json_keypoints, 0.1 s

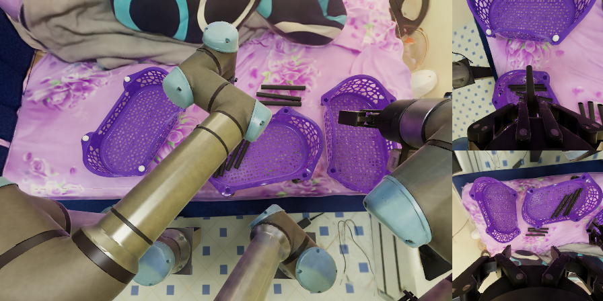R 368 -283 460, 47 -1 -88, 0 100 -1, 88. L 443 58 244, -18 5 -98, 94 -27 -19, 20. Camera 149 14 933, 26 2 -96, 3 -100 -1
{"right": {"points": [311.7, -282.2, 565.8, 368.3, -336.7, 460.3, 368.1, -229.1, 459.5]}, "left": {"points": [464.2, 52.1, 361.6, 461.5, 53.1, 240.0, 424.2, 63.8, 247.3]}}

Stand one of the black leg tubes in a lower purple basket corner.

{"left": {"points": [444.7, 63.7, 389.6, 430.0, 52.6, 270.6, 411.1, 59.1, 274.1]}}
